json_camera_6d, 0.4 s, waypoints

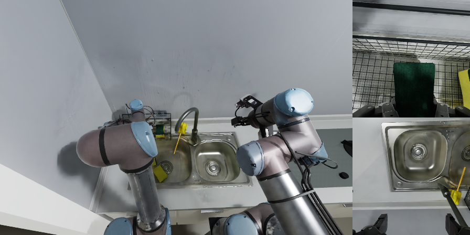R 307 32 692, 1 23 97, -100 0 1, 88. L -236 102 1137, -1 57 82, 100 -6 6, 51. Camera 957, -1 -67 -75
{"right": {"position": [0.307, 0.032, 0.692], "rotation": [0.000, 0.973, -0.230, -1.000, 0.002, 0.006], "gripper": 0.088}, "left": {"position": [-0.236, 0.102, 1.137], "rotation": [-0.086, -0.816, 0.572, 0.996, -0.063, 0.061], "gripper": 0.051}}

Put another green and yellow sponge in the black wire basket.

{"right": {"position": [0.307, 0.032, 0.692], "rotation": [0.000, 0.973, -0.230, -1.000, 0.002, 0.006], "gripper": 0.088}, "left": {"position": [-0.236, 0.105, 1.139], "rotation": [-0.086, -0.813, 0.576, 0.996, -0.063, 0.060], "gripper": 0.074}}
